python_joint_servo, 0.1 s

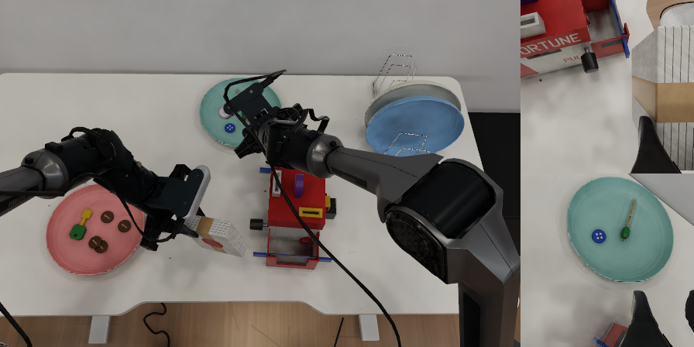R joints 40 122 -80 -56 23 49, 446 -21 163, 62 12 -77, 51 -81 28, 34. L joints -19 98 -51 -41 53 115, 235 97 181, -15 -51 -85, -95 30 -1, 28. Camera -2 1 854, 44 -2 -90, -1 -100 2
right.servo_j([0.691, 2.124, -1.393, -0.985, 0.404, 0.855])
right.gripper.move(0.034)
left.servo_j([-0.339, 1.709, -0.896, -0.710, 0.917, 2.013])
left.gripper.move(0.028)

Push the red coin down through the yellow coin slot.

right.servo_j([0.656, 2.271, -1.493, -1.156, 0.327, 1.138])
left.gripper.move(0.017)
